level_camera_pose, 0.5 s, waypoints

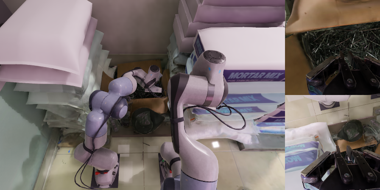R 233 658 384, 1 100 9, -99 0 15, 24. L 94 1107 783, -1 98 18, -100 -2 3, 18. Camera 1379, 1 84 54, 100 -2 0
R558665346501600509401500515024 L523777446499598518400498503018

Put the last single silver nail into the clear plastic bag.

R558665346501600509401500515025 L515782392501599489400502507018
